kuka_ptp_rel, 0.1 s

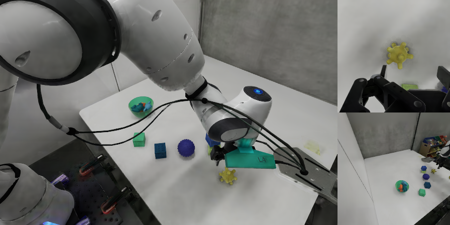R joints -25 40 -3 -107 2 146 -71, 558 -293 128, -1 0 -100, -68 73 1, 88. Camera 175 -396 730, 48 55 -68, 73 -68 -4

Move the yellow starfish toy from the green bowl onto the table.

GRIP(87.6)
